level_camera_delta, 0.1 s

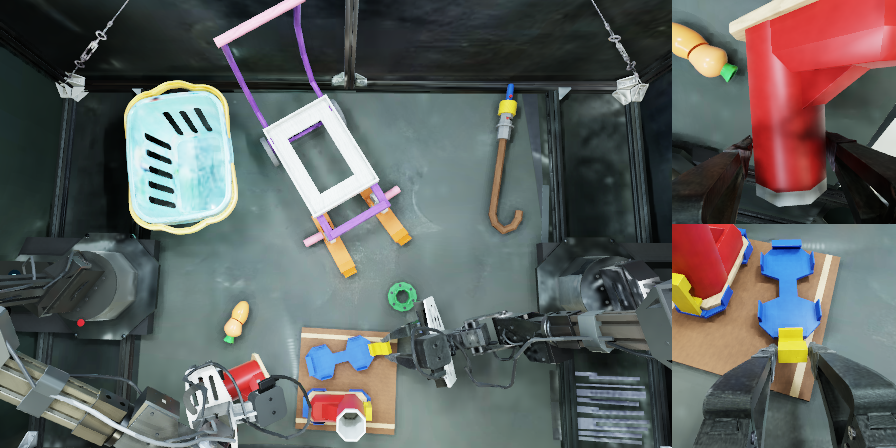R 87 817 -113, -84 50 -21, -25 -1 97, 22. L -213 754 -178, -13 98 15, 24 18 -95, 48. Camera 866, -1 99 15, 100 1 0

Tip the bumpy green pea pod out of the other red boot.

R500500500500500500478 L520510502500490479456
